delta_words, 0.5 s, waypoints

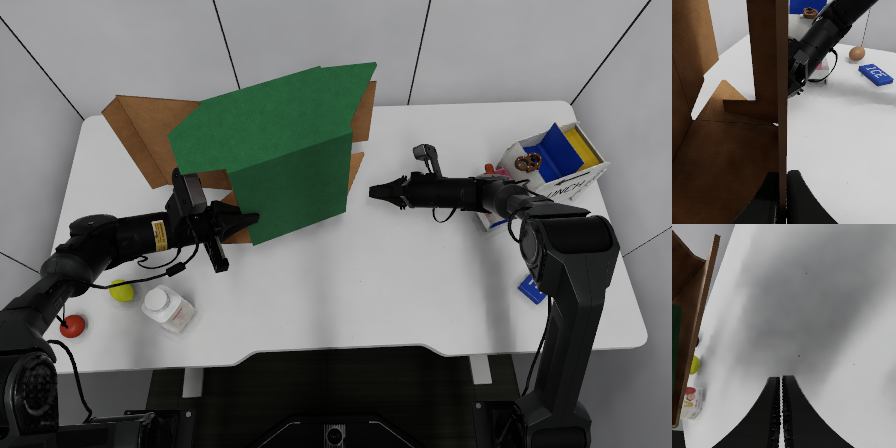R 83 792 442, -89 38 23, 45 81 39, 0. L -136 651 318, 86 37 36, 39 -1 -92, 2. Camera 880, 0 91 42, 100 0 0

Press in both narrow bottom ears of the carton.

R left 10 down 2 away 8 tipaway 0 L left 1 up 1 away 2 ccw 1 close 2
